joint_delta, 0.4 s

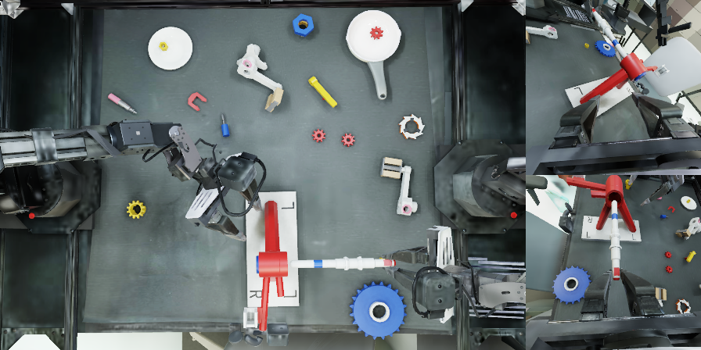R joints 59 -28 56 -55 53 87, -143 -226 144, 5 72 -69, 99 3 11, 14. L joints 14 8 34 92 -52 -88, -69 31 126, -66 -60 -45, -74 45 50, 61. Camera -21 -3 832, 6 1 -100, 0 -100 -1

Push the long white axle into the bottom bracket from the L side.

R441523480493456470486 L500500500500500500501
